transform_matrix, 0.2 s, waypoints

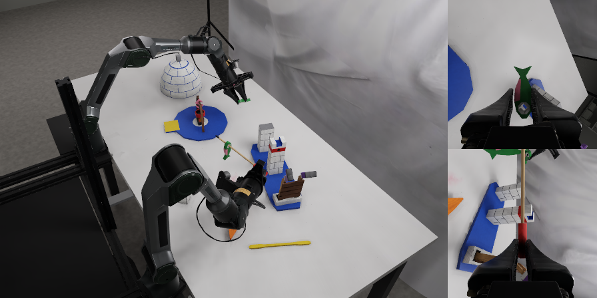R 362 -186 160, 79 56 -24, 29 -1 96, 11. L 522 170 139, 32 -42 -85, 62 -58 52, 25. Camera -127 -825 1009, 36 63 -69, 86 -50 0
right matrix: -0.538 0.290 0.791 0.362 0.826 -0.006 0.564 -0.186 0.168 0.957 -0.237 0.160; gripper: 0.011
left matrix: 0.715 0.622 0.319 0.522 0.695 -0.582 -0.421 0.170 -0.076 0.523 -0.849 0.139; gripper: 0.025

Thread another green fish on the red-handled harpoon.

right matrix: -0.537 0.287 0.793 0.362 0.826 -0.015 0.564 -0.186 0.174 0.958 -0.229 0.160; gripper: 0.000
left matrix: 0.559 0.805 0.201 0.467 0.721 -0.352 -0.596 0.123 -0.409 0.478 -0.777 0.167; gripper: 0.014
